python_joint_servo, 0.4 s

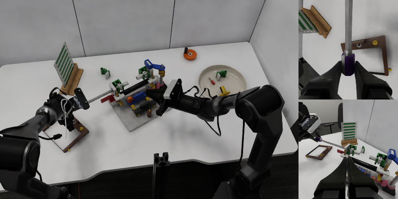R joints 29 100 -36 -38 -55 16, 325 -24 186, 53 83 -18, 85 -53 0, 0. L joints -14 83 -42 30 33 27, 310 292 115, 43 18 -88, -79 -41 -46, 24. Camera -291 43 1039, 57 -6 -82, -10 -99 0
right.servo_j([0.511, 1.744, -0.623, -0.656, -0.961, 0.282])
right.gripper.move(0.000)
left.servo_j([-0.247, 1.445, -0.730, 0.527, 0.582, 0.474])
left.gripper.move(0.024)

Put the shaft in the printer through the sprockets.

left.servo_j([-0.213, 1.534, -0.888, 0.258, 0.718, 0.725])
left.gripper.move(0.000)
